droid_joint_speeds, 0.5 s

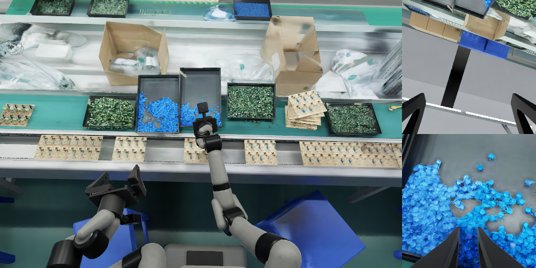R joints -16 -27 -11 -87 -17 60 0, 661 44 31, 77 20 -60, 25 -97 0, 19. L joints 32 75 126 -135 21 -46 -84, 277 255 380, 93 3 -37, -15 94 -30, 89. Camera 42 46 1064, 47 0 -88, 3 -100 2

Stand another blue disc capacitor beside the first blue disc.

[0.00, 0.00, 0.00, 0.00, 0.00, -0.01, 0.00, 0.84, 0.00, 0.00, 0.00, 0.00, 0.00, 0.00, 0.00, 0.01]
